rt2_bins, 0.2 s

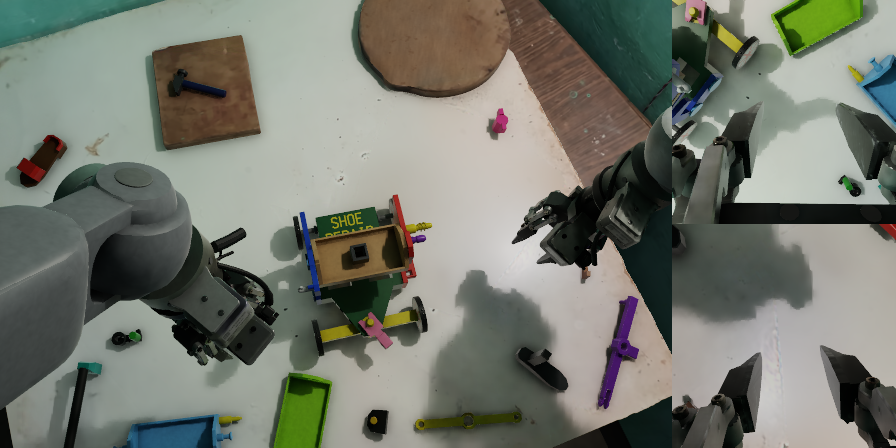R 459 -118 83, -8 29 -95, 54 82 20, 44. L 295 256 190, -10 -18 -98, -82 58 -3, 52. Camera 183 140 922, 33 2 -94, 6 -100 0

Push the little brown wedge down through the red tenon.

0 124 112 128 114 112 145 127 111 143 120 128 126 100 107
